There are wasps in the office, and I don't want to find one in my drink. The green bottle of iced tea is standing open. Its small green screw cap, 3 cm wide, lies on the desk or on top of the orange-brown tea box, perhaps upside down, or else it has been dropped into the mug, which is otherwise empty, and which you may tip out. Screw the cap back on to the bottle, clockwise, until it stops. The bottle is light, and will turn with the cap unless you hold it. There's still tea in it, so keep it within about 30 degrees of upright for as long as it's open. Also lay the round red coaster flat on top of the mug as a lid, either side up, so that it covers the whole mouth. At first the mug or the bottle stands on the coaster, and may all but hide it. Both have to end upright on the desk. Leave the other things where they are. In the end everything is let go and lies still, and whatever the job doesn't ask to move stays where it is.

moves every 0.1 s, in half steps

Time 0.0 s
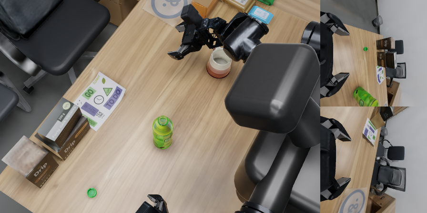C565 R513770439422559521527501596107e615733368 L485771296439560552564499577107e582708220

R508502466501494504500 L475512509505506506460
R514504434500488508500 L452526516512510511460
R523514396497482511500e580482461 L424542520518514517460e413546481
R528514381498478513500e596472463 L408548526522518521478e390554485
R538522375501476510500 L404554527521520524490
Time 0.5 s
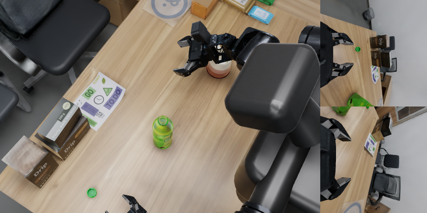C565 R516770419414550510513503599107e628730361 L470778302439542567573497568059e568717219

R537520373501478513500 L405554532523520523500
R534520370499480514500e581458473 L421546525516514518500
R534520370498480513500e578454492 L434532519512508513500
R537524370499476511500 L468516512507506507500e450516513
R535520372499478514500 L488506505e471502494
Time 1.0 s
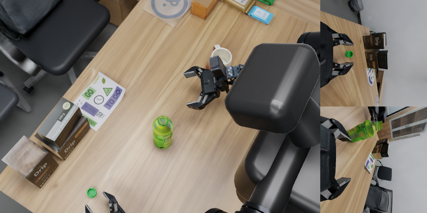C565 R523772388407536494494501600107e644721354 L455786307442527577580499561057e551727227

R535520372499480514500e543468500
R534520373499480514500e536472510
R530518393499480511500
R523514415500486508500
R512508457498494504500
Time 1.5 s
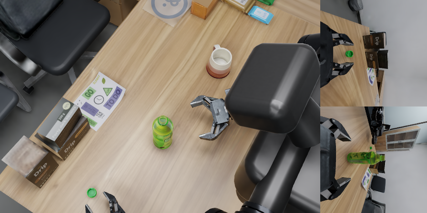C565 R529774363405525481480499598107e650716354 L456786307442527577580499560057e550726226

R505506485e504498510
Re504498513
hold
hold
hold
R461510492 L489514515
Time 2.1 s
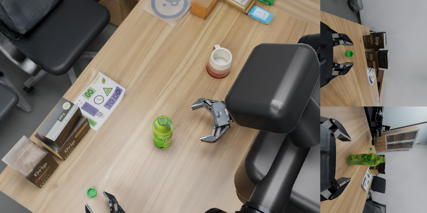C565 R528776362405526481480500598107e649717355 L455787307442527577580499560057e549727227

R422520482 L477528528
R396514477501500501486 L471536542500500500490
R393506480500500503485e429548526 L468540545500500500490
R412498485500500503489e444536537 L477532534503500500493
R434496486 L486520523e465506518
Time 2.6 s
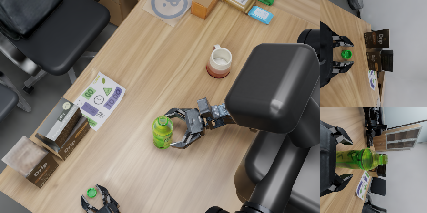C565 R507779357405525481480500598093e636727357 L449795315441526577579499561048e542732237

R465498494500498500460 L495512510500500500469e479500500
R486498496500500500460 L500504506497502500469
R499500499500500500468 L501500501500502500479
R499500499500500500487 L503500500500502500488
R499500499500500500489 L503502500500500500488
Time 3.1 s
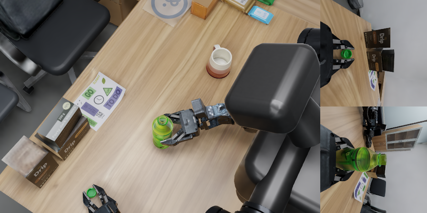C565 R504778357405525480480500598062e633728358 L449796316442526577580499560030e539731236

R499500499500500500489 L501502501500500500488
R499500499500500500489
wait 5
L501474499
L503448500499500501490
L516426512489512526490
L537420526477526550490
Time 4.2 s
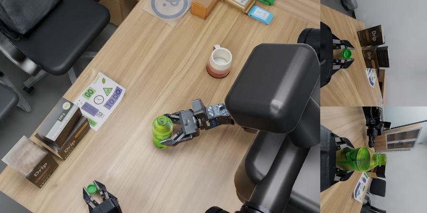C565 R504778357405525480480500598062e633728358 L451786318444524579583513555030e541729230

L556424541471534566490
L564428547470536575490
L568428552474536579490
L567428550476534581490
L565426549477530582490
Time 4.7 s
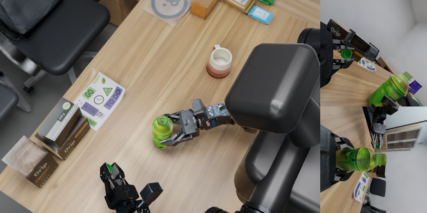C565 R504778357405525480480500598062e633728358 L467768330457512590559578518030e539725222

L564424550480528585490
L567424550484526587490
L567424550487524587490
L567426550491520589490
L567424550494518589490
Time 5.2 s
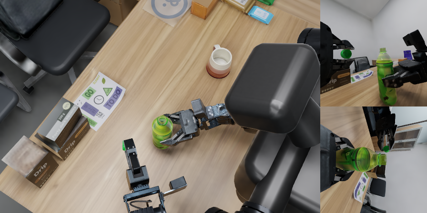C565 R504778357405525480480500598062e633728358 L484750343473498596483599498030e538723219

L567428550498516588490
L565430549501514591490
L561446547502512589490
L560458546506510588490
L554476543511506590490
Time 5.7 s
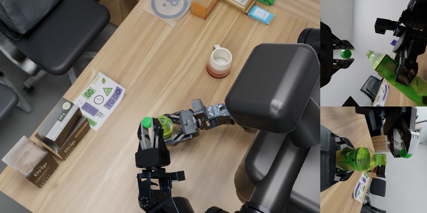C565 R504778357405525480480500598062e633728358 L500737355492482598414551502030e538726224

L553490541512504588490
L542508535511500576490
L531516529512500562490
L516526515507500532490
L503532506501500507490
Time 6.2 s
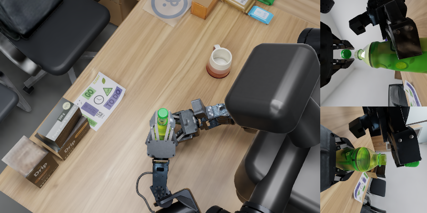C565 R504778357405525480480500598062e633728358 L508740361504473596400501505030e539731236

L500520503
L500506503
hold
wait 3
L499506499
L499516499
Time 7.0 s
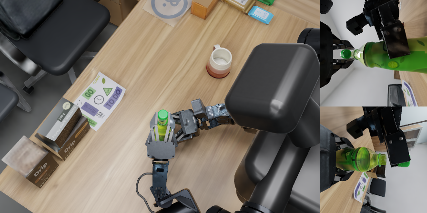C565 R504778357405525480480500598062e633728358 L508743361505474596400501505030e539732237

L499526501
L499528501
L499522501e483502508
L499518501e479500503
L500514500
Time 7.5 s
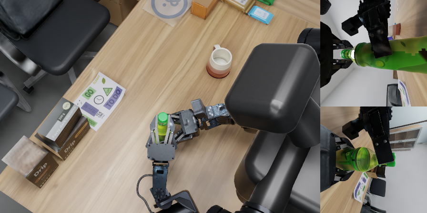C565 R504778357405525480480500598062e633728358 L508748361505474596400501505030e537732239

L499510499
L499506499500500500528
L500502500500500500528
L500500500500500500521
L500500500500500500505
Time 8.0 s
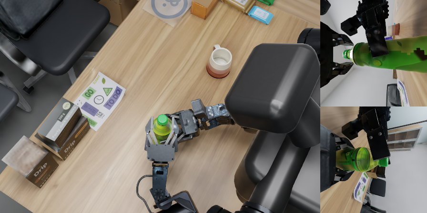C565 R504778357405525480479500598062e633728358 L508749361505474596400501505055e536732239

hold
hold
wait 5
L498478480497500497500
L498458462495500494500
L499464466478502485500
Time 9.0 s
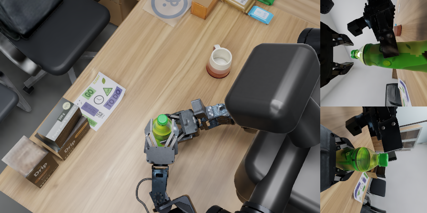C565 R504778357405525480479500598062e633728358 L508745358504478598400506505056e535729232

L501478483462504472500
L502476490455502465500
L505476493451500463500
L506474495450496462500
L500472497450492462500
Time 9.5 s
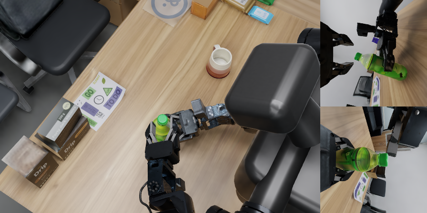C565 R504778357405525480479500598062e633728358 L508744356502523597409542492056e526721220

L497470500451488466500
L493470501452486468500
L491470505458482471500
L484474509459478475500
L487484509459474472500
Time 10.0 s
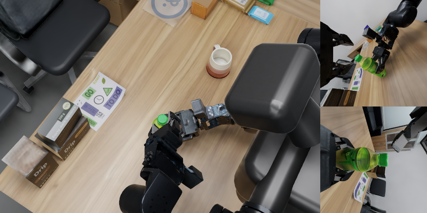C565 R504778357405525480480500598062e633728358 L508741355500562578429555456056e519728237

L491490508455470471500
L499496511452466468500
L504498513452462468500
L506500516453460472500
L508502517456458475500e452486567
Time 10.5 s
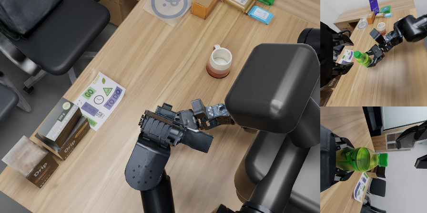C565 R504778357405525480480500598062e633728358 L507741355500590543468541415056e514730259

L509502516466462483500e388450531
L500506506466468492500
L498506504468472497500
L495504507468470497500e372384564
L493508507465466499495e392374583
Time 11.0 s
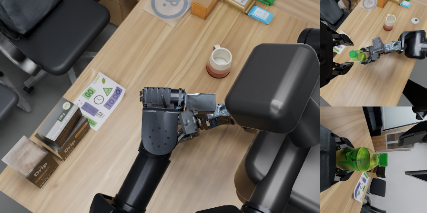C565 R504778357405525480480500598062e633728358 L509744357502599514503514401055e487712269

L485512508463464504495
L491522508476478506500
L493534507488490505500e487466530
L497538500e490478509
L494530500
